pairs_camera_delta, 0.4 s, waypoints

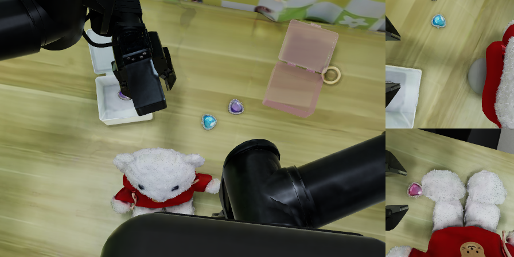R 51 192 817, -14 17 98, -13 -98 15, 39. L -78 -77 841, 9 42 90, -96 27 -3, 57. Camera 920, 0 -15 -99

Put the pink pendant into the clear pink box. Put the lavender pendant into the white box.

R: position x=+0 y=+0 z=+0 grip=-1 | L: position x=+149 y=-1 z=+19 rotation rx=-8.3 ry=+0.0 rz=-22.4 grip=+1
